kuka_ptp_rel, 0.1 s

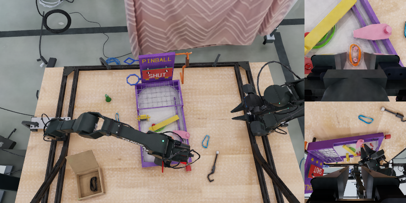R joints 9 30 49 -63 7 7, -6 -284 220, 1 72 -70, -100 2 0, 24. L joints -15 139 115 -58 -29 101, -50 -47 37, 43 -25 -87, -42 -91 6, 35. Camera -312 22 997, 43 1 -90, -2 -100 -2

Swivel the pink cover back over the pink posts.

R: GRIP(24.0)
L: PTP_REL {A1 -0.11, A2 -0.45, A3 0.97, A4 -1.49, A5 -0.02, A6 -0.15}
L: GRIP(39.9)
